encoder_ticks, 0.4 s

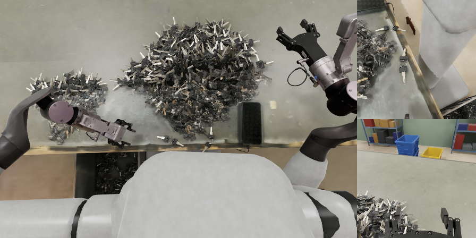R joints -7 16 31 -124 11 47 40, 467 -323 237, 93 28 -26, 28 -96 -2, 71. L joints -41 90 73 -124 -22 -2 -61, 179 203 61, -24 -56 -80, -93 36 3, 42. Camera 124 26 788, 15 -1 -99, -4 -100 0
1969,2232,2396,632,2177,2583,2501,71,1576,3076,2877,642,1793,2025,1354,42

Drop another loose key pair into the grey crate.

1969,2232,2396,632,2177,2583,2501,71,1570,2906,2879,617,1851,2197,1391,42
